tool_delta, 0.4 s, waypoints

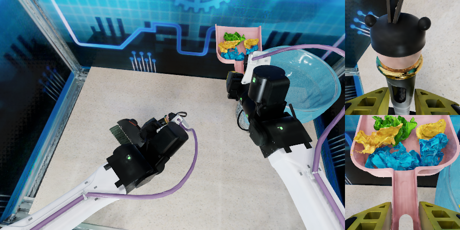R 193 442 354, 2 40 92, 100 5 -4, 24. L -56 546 234, -3 64 77, 59 63 -50, 23. Camera 763, -1 89 45, 100 1 0

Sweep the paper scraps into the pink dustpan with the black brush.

R527554476504501498476 L505530501488506526477
